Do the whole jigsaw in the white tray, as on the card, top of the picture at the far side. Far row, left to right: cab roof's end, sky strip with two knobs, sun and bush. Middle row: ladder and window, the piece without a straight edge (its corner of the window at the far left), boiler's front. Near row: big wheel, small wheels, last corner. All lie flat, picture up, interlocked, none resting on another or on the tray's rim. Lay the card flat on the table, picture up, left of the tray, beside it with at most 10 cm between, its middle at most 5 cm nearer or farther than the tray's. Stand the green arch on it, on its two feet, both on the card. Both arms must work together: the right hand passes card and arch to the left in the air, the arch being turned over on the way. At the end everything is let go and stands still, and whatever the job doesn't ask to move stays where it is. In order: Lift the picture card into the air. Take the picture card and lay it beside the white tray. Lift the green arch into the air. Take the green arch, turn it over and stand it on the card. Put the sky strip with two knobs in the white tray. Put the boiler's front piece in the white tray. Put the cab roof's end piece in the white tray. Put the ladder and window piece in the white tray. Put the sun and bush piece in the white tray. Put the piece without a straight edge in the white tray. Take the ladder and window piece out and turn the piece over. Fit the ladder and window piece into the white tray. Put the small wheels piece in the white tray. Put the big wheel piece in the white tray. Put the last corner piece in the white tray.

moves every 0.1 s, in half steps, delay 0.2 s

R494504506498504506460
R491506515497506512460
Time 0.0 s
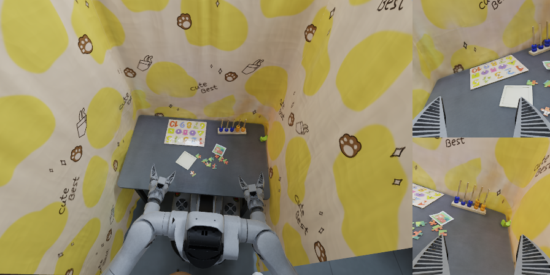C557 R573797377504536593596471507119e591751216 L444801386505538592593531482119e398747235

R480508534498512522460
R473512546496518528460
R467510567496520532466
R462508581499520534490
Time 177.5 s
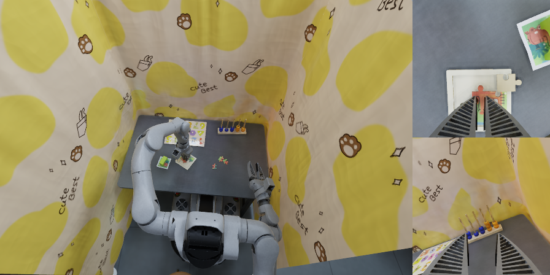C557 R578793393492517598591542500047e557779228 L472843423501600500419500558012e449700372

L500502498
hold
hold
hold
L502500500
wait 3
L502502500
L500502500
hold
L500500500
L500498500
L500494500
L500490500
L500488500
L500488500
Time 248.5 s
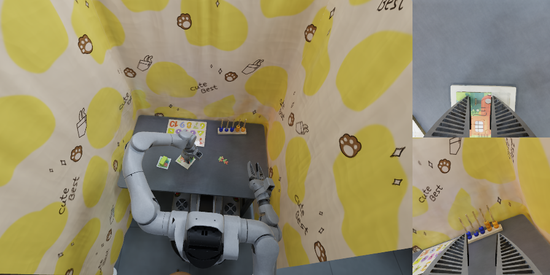C557 R578793393492517598591542500047e557779228 L478843420497600508444505417033e435701371

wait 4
L500494500
L500488500
L514478503500510500500
L526472504500518502500
L557474508502540504500
L581478510502558504500
L603486508502572506500
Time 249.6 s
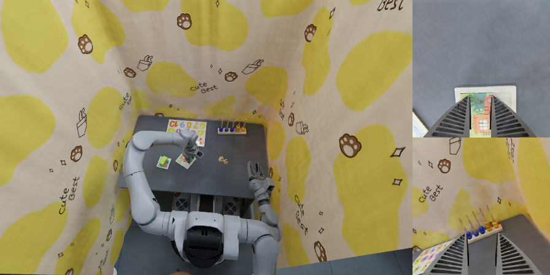C557 R578793393492517598591542500047e557779228 L482840421497600509436504423033e437699371

L615494509504582506500
L625502505504588506500e577530506
L627502505504590506500e580538502
L616512497504586506500
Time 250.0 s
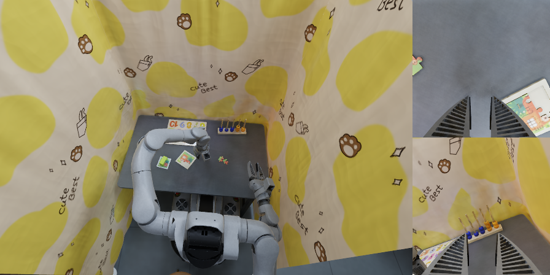C557 R578793393492517598591542500047e557779228 L502837425499599514406504467033e451700371

L614512497504582504500
L598514497504570502500
L584516494504558500500
L554516492502538500500
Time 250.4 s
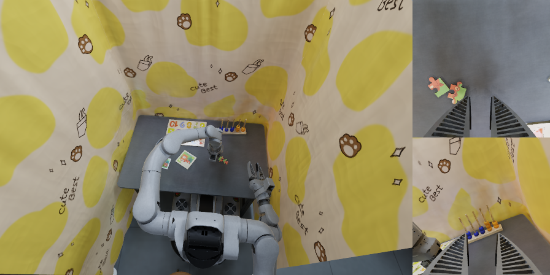C557 R578793393492517598591542500047e557779228 L526838428506598519403501526033e468707370

L529516492500520502500
L512512495498508502500
L504510494
L498506496e490508505
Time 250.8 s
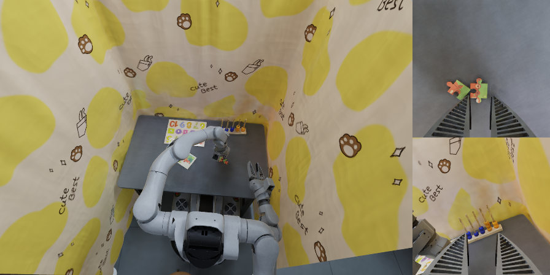C557 R578793393492517598591542500047e557779228 L536840429510598519412500548033e478712367

L498502496e486504507
L494504494
L496502498
L498500498
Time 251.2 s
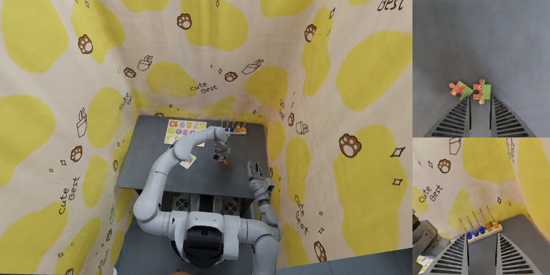C557 R578793393492517598591542500047e557779228 L536841428510598518413500549033e479714367

hold
hold
hold
hold
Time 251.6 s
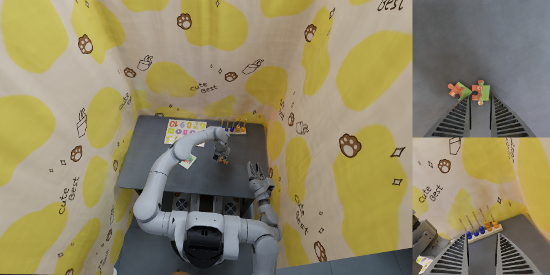C557 R578793393492517598591542500047e557779228 L536841428510598518413500549033e478714367

hold
L498502500500500500467
L500502500500500500467
L500502500500500500489
L500504502
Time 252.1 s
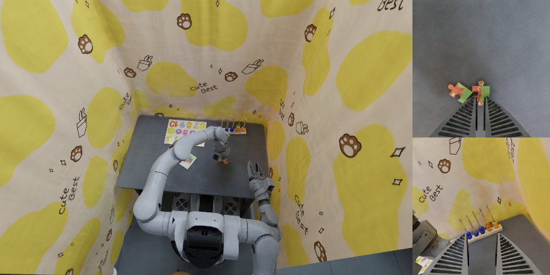C557 R578793393492517598591542500047e557779228 L536841428510598518413500549011e478714367

L500506500
L500506498e492502505
L500506500
L496508500
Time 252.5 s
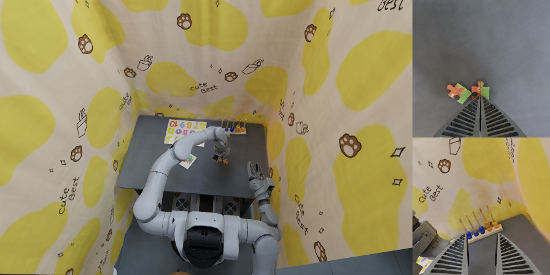C557 R578793393492517598591542500047e557779228 L536842428510598518412500548000e478714367

L496506500
L498504500
L498506502
L500506502
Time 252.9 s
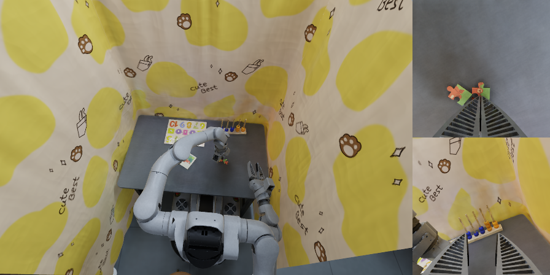C557 R578793393492517598591542500047e557779228 L536843428510598518413500549000e478715368

L500504500
L500504500
L496504498
L494502494
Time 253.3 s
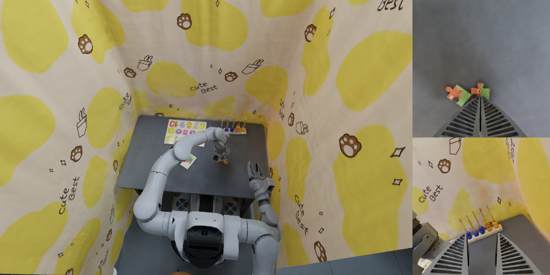C557 R578793393492517598591542500047e557779228 L536844428510598518412500548000e478716368

L485502489
L479502486
L475502482
L474502480
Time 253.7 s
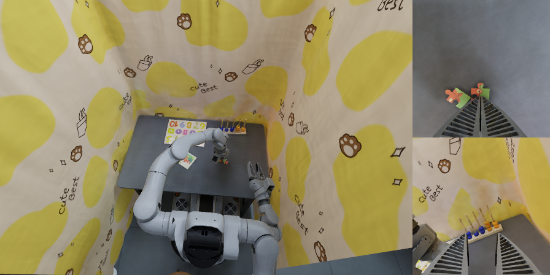C557 R578793393492517598591542500047e557779228 L535844427510598518413500549000e476715369

L475502482
L475502484e461492511
L479502488e467496509
L485502493
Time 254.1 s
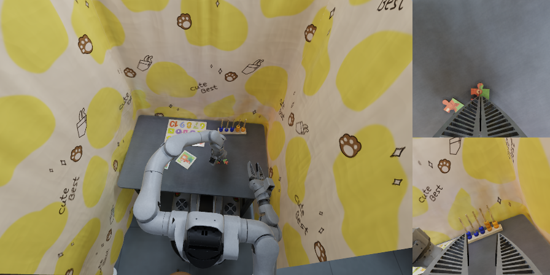C557 R578793393492517598591542500047e557779228 L530844423510598518413500549000e468711371

L492498499
L496492502
L498488504
L498486502
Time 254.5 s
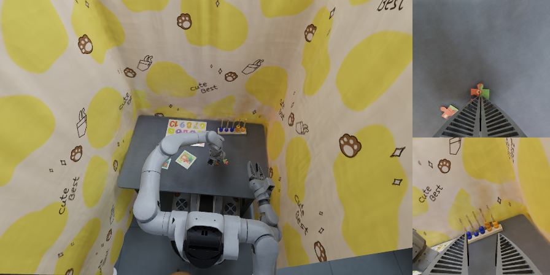C557 R578793393492517598591542500047e557779228 L528844421510598518413500549000e464711372

L500490500
L502496500
hold
hold
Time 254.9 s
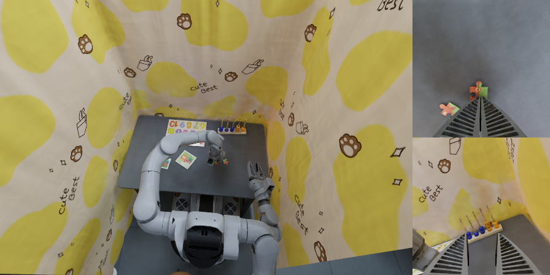C557 R578793393492517598591542500047e557779228 L527842422510598518413500549000e464710372

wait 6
L500504500
L500506500
L502508498
L502510498
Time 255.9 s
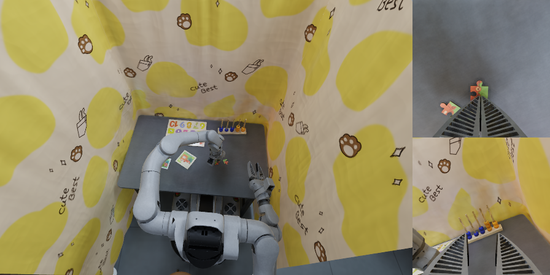C557 R578793393492517598591542500047e557779228 L528842422510598518413500548000e464710372

L500510498
L500510500
L500510500
L498508502
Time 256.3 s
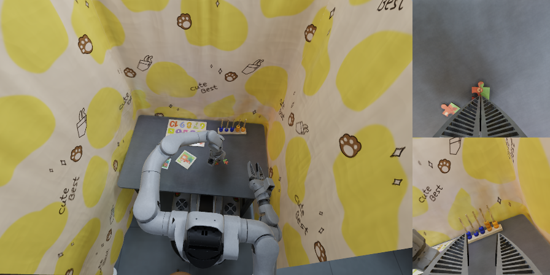C557 R578793393492517598591542500047e557779228 L528843421510598518413500548000e464710372

L496506500
L496506500
L492504495
L485504493
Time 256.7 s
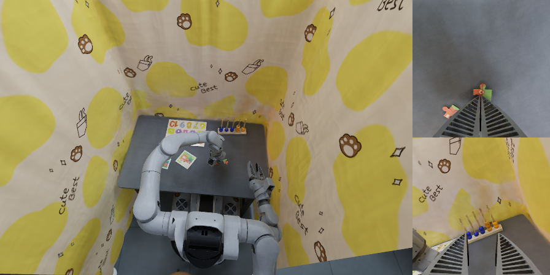C557 R578793393492517598591542500047e557779228 L529843420510598517413501549000e464711372

L483502489
L483502487
L483502487
L485502487
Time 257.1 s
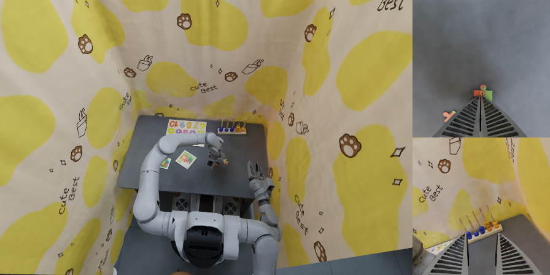C557 R578793393492517598591542500047e557779228 L527844418510598518413500549000e461710372

L487502491
L492502495
L494498498
L496494500
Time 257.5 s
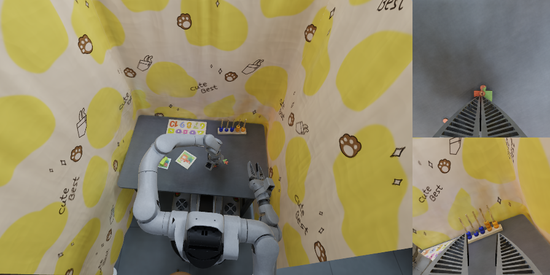C557 R578793393492517598591542500047e557779228 L525844415510598518413500549000e458709373

L496490502
L498490504
L498494504
L498498502
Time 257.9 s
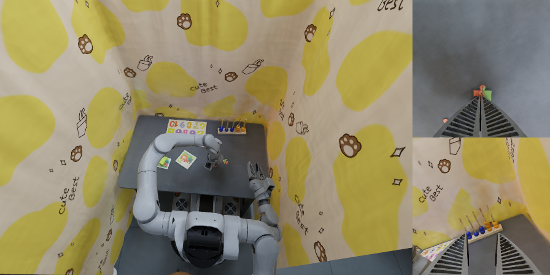C557 R578793393492517598591542500047e557779228 L524842415510598518413500549000e457708373

hold
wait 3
L498500502494500502532
L498500500486500507532
L500504494479502512521
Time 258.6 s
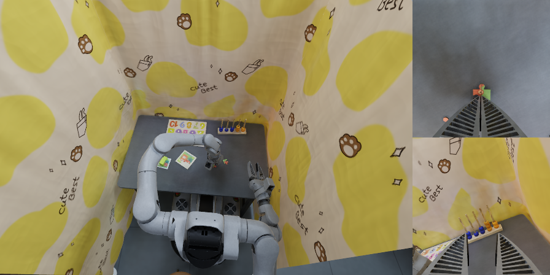C557 R578793393492517598591542500047e557779228 L524842415509598517413500549006e459708372

L501506490473502514500
L503508488481502511500
L505510484488502507500e568540475
L505510486494502502500
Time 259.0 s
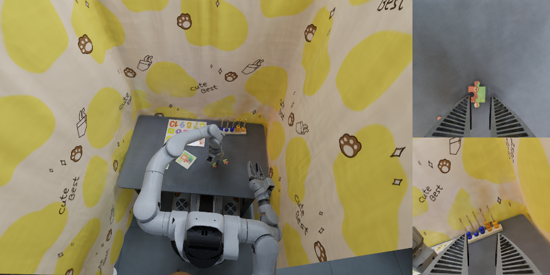C557 R578793393492517598591542500047e557779228 L523841417503600506412500548031e470712370

L503506490
L499504492
L498504494
L498504496
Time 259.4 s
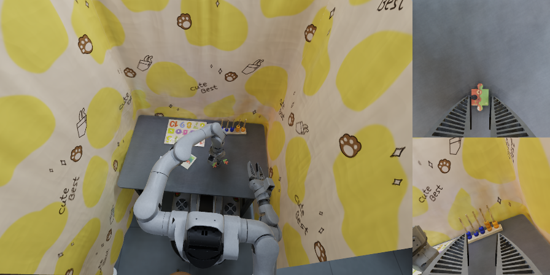C557 R578793393492517598591542500047e557779228 L524842415500600501412500548031e479717367

L498504496
hold
hold
hold
